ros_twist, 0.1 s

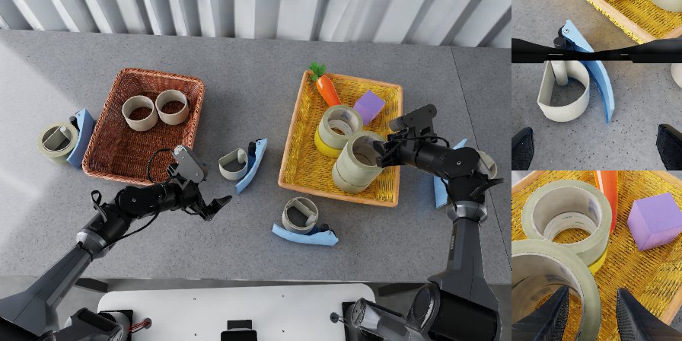R 372 -341 160, 63 28 -72, 41 -91 0, 34. L 298 55 111, 46 -63 -63, -80 -60 0, 94. Camera -2 -1 868, 40 -5 -92, -4 -100 4

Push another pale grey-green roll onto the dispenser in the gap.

right_twist: {linear: {x: 0.000, y: 0.000, z: 0.000}, angular: {x: 0.00, y: 0.00, z: 0.00}}
right_gripper: {position: 0.035}
left_twist: {linear: {x: -0.015, y: -0.013, z: -0.003}, angular: {x: 0.00, y: 0.00, z: 0.00}}
left_gripper: {position: 0.095}
